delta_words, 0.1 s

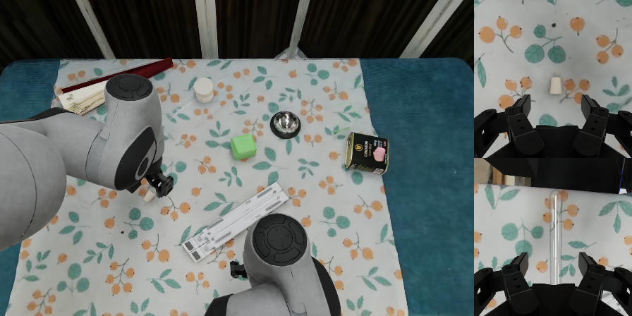R 67 758 50, 2 100 -5, -100 2 -8, 63. L -197 759 245, -12 98 -16, -81 0 58, 64. Camera 825, 1 92 38, 100 -1 0

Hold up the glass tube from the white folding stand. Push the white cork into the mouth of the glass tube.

R left 2 down 28 near 4 tipnear 2 tipleft 1 close 22 L left 3 down 25 near 4 tipaway 0 close 23
